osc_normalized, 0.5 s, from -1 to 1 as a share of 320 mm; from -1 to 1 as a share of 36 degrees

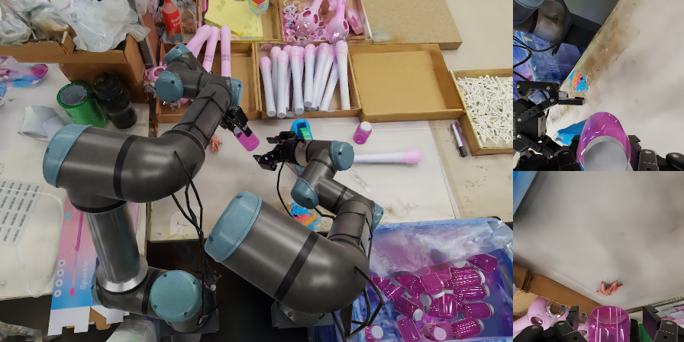R 441 -74 141, 46 61 -65, -80 60 0, 72. L 486 -14 167, -45 -59 -67, 39 54 -75, 52. Camera -120 12 1146, 43 -5 -90, -6 -100 3

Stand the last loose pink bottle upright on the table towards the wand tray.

[0.001, 0.001, -0.002, 0.000, 0.000, 0.000, -0.64, -0.001, -0.002, 0.001, 0.000, 0.000, 0.000, 0.73]
